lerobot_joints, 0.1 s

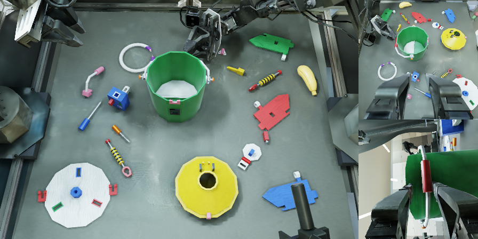R joints -47 49 0 95 94 -42, 177 6 105, -69 72 12, -17 -1 -98, 28. L joints 28 -42 30 162 -68 -151, 63 217 308, 0 -63 -77, -100 -1 1, 25. Camera -374 3 836, 44 2 -90, 3 -100 -1
{"right_j1.pos": -46.6, "right_j2.pos": 49.3, "right_j3.pos": -0.2, "right_j4.pos": 94.6, "right_j5.pos": 94.3, "right_j6.pos": -42.1, "right_grip.pos": 44, "left_j1.pos": 27.8, "left_j2.pos": -41.6, "left_j3.pos": 29.6, "left_j4.pos": 161.5, "left_j5.pos": -68.2, "left_j6.pos": -151.2, "left_grip.pos": 39}

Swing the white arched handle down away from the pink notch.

{"right_j1.pos": -46.6, "right_j2.pos": 49.2, "right_j3.pos": -0.1, "right_j4.pos": 94.7, "right_j5.pos": 94.1, "right_j6.pos": -42.0, "right_grip.pos": 44, "left_j1.pos": 27.8, "left_j2.pos": -41.6, "left_j3.pos": 29.6, "left_j4.pos": 161.5, "left_j5.pos": -68.2, "left_j6.pos": -151.2, "left_grip.pos": 40}
